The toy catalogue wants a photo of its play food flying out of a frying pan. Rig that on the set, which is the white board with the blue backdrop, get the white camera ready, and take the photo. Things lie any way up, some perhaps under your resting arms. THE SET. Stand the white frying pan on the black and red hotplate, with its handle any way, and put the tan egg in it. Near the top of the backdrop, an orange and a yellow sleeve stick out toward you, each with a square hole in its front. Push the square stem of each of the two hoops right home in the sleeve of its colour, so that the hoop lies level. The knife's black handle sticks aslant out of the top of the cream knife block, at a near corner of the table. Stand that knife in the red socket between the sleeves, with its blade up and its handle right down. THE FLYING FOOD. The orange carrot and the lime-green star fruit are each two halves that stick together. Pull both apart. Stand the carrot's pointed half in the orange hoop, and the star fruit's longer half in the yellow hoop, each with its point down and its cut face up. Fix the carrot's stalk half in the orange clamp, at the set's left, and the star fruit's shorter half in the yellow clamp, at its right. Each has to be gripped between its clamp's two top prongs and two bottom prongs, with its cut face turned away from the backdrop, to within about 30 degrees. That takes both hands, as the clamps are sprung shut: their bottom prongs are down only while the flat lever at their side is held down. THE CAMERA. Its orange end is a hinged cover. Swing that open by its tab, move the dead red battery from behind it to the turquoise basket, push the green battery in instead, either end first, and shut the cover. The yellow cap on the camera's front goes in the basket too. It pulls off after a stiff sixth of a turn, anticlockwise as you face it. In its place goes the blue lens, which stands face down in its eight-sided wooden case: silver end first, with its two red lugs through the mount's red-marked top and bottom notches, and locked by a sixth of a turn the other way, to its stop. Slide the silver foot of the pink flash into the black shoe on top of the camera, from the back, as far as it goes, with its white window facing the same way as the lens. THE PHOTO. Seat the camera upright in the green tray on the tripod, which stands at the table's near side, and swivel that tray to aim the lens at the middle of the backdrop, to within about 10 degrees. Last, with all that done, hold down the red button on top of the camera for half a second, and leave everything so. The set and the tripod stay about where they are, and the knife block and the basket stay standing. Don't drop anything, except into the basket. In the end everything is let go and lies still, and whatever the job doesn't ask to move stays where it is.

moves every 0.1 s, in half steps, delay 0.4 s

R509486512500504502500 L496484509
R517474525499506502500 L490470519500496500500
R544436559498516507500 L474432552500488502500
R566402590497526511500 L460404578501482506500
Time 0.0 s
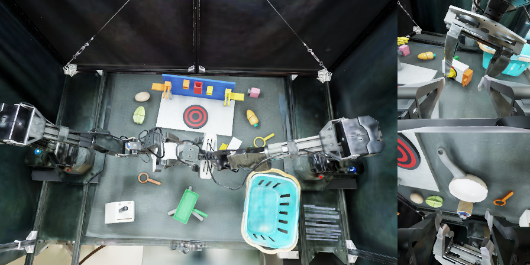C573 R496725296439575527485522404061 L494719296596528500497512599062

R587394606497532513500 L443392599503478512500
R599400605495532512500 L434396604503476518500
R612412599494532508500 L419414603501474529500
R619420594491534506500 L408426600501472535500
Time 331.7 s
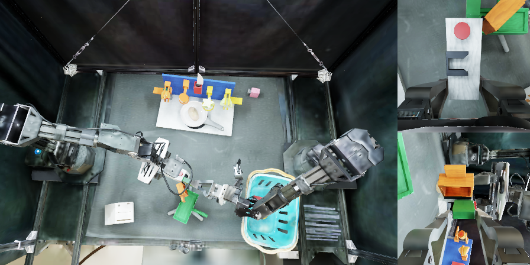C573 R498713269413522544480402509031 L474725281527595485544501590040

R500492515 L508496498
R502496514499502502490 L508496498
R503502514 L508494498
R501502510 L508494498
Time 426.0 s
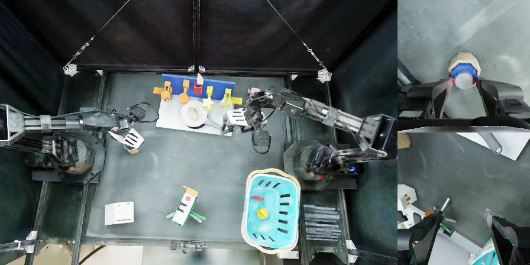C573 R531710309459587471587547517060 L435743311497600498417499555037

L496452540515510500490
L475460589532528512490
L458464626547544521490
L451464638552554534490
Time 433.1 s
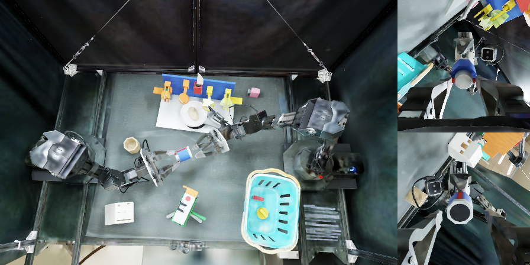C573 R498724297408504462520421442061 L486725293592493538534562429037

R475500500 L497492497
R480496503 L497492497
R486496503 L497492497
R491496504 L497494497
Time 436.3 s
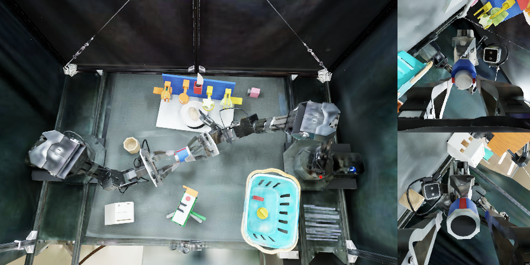C573 R490724295407504462520421442047 L486725293592492537534562429037

R498500500500500500460
hold
hold
hold
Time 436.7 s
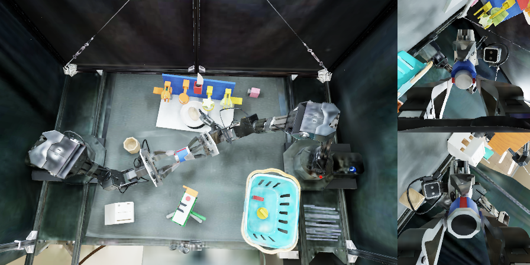C573 R490724295407504463520422441041 L486725293592492537534562429037

hold
L500500500500498500526
L500500500500500500526
L500500498500500502522
L500500498500500500505
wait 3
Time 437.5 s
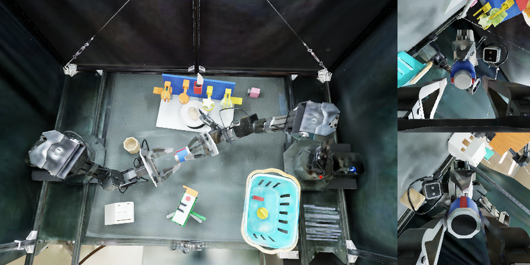C573 R490725295407504463520422441041 L486725293592492538534562430061

L493502496
L485502491
L465504484
L448506476
L438464483492500492500
L432424493485496483500
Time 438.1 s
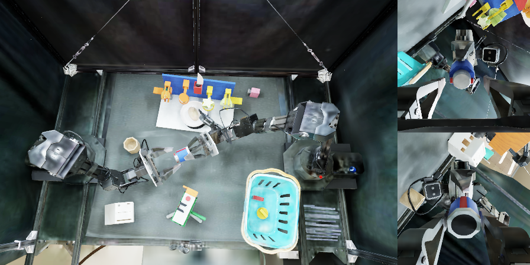C573 R490725295407504463520422441041 L485724293592492538535562430061

R505500495508492508490 L427386514471486474500
R507504486517486516490 L423374528462478471500
R512510472533470533490 L421386537444466473500
R514514465547458546490 L420406541429460481500
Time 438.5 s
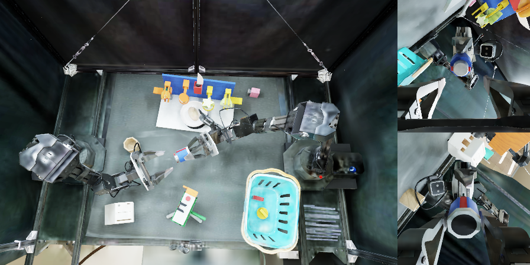C573 R490725295407504463520422441041 L475719290591489539538557427061

R518514465550454551490 L441440513421458497500
R518514466548456550490 L459464484416458511500
R515514471542462543490 L488486429418464525500
R514514474538466536490 L509498388418468533500
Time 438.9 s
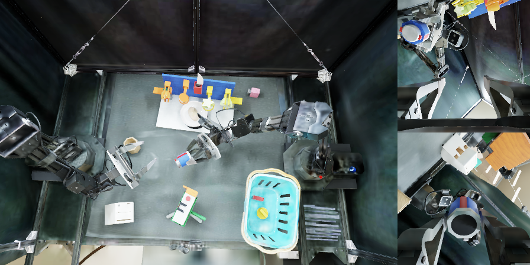C573 R491725288416496446545440434041 L461698296580490559560526424061

R512512481533472531490 L533512355429474537500
R510510483528474528490 L547520344437478537500
R509510485522480521490 L561532344449482534500
R508508490517484516490 L569540350454484530500
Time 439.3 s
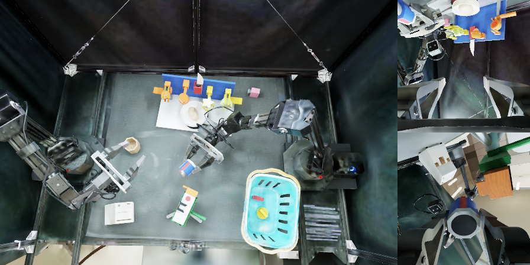C573 R494728281435493425574476438041 L456694289561532572577499436061

R505506495511490512490 L572546368461486524500
R501504496508494508490 L572550385466488519500
L568550404471490516500
L566548419474492513500
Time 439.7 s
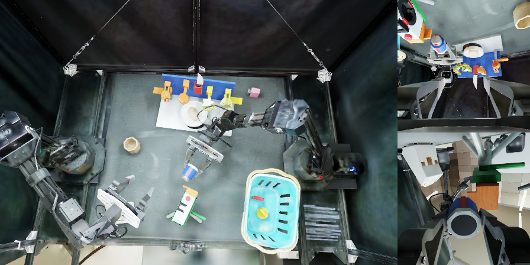C573 R496729278447496416585497447041 L464700262542566563584498446061

L559544440480494509500
L554540453483494506500
L547530465486494503500
L540522471488494503500
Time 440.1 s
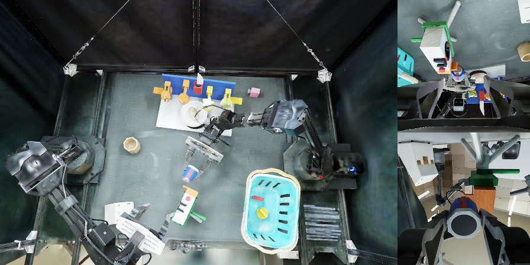C573 R496729278449497414586502449041 L475711244528580553587502451061

L530512480490496501500
L524504488491498498500
L519494493493498496500
L517488496495498495500
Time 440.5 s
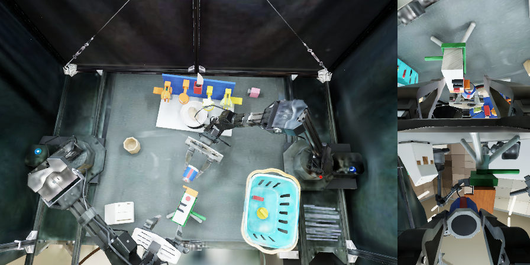C573 R496730278449497414586502449041 L481720237522584549589504454061

L516484496495500495500
L514484497495500495500
L512484499495498495500
L512486499495498495500
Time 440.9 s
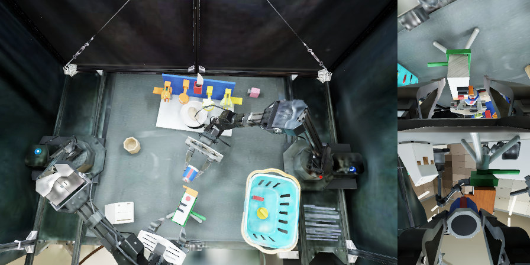C573 R496730278449497414586502449041 L483722236520585548589505455061

L512486497495498495500
L512484499494498493500
L512486499494500493500
L513486501495500495500
L510484499495498495500
L511484501495498495500
L511484501497498495500
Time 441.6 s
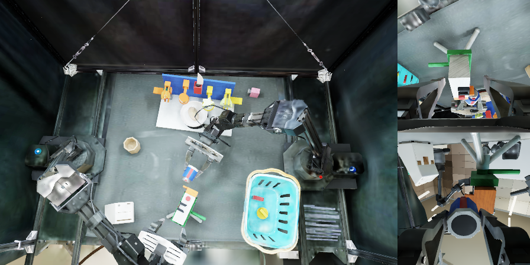C573 R496730278449497414586502449041 L483722235520585548589505454061

L513484501495498495500
L513484501494498493500
L513486501494498493500
L510486499495500495500
L513484501497498495500
L511484501497498495500
L511486501497498495500
L515484500494498493500
L513484501494498493500
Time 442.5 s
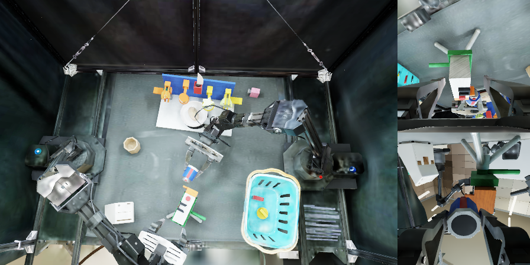C573 R496730278449497414586502449041 L483722235520585548589505454061

L512484499495500495500
L512486499495500495500
L513484501495498495500
L516490504494498493500
L517494508494498493500
L520504515494498493500
L521510519494498493500
L522514521494498493500
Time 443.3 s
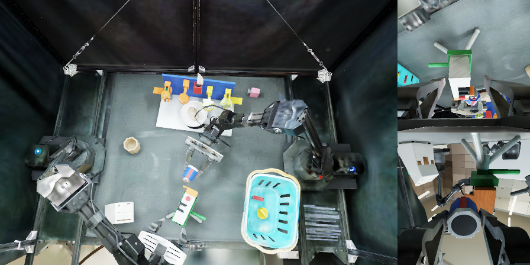C573 R496730278449497414586502449041 L483722235520585548589505454061

L520512522494498493500
L519506516494498493500
L519502516494496493500
L515496511494498493500
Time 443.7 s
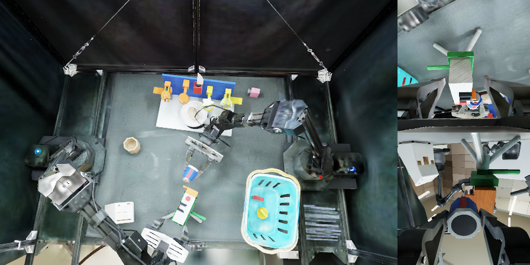C573 R496730278449497414586502449041 L485727238520585548589505454061

L515492509494498493500
L514486505496498493500
L514482505496498493500
L511480503494498493500
